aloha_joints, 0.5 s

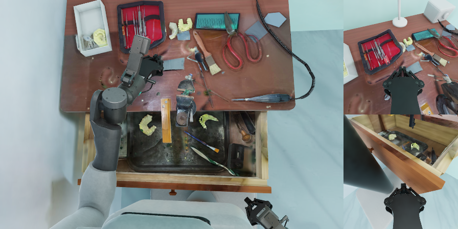R joints 16 69 -126 -109 14 -31 -51, 52 -163 -97, 58 57 -58, 70 -71 0, 0. L joints -2 10 13 -111 -4 60 -11, 493 111 35, 70 -29 -65, -39 -92 0, 6. Camera 166 -68 952, 16 14 -98, 1 -99 -14
[-0.040, 0.173, 0.219, -1.934, -0.071, 1.045, -0.188, 0.08, 0.288, 1.213, -2.198, -1.898, 0.246, -0.535, -0.888, 0.00]

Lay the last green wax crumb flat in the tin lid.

[0.015, 0.205, 0.201, -1.992, -0.085, 1.018, -0.211, 0.05, 0.288, 1.213, -2.198, -1.898, 0.246, -0.535, -0.888, 0.00]
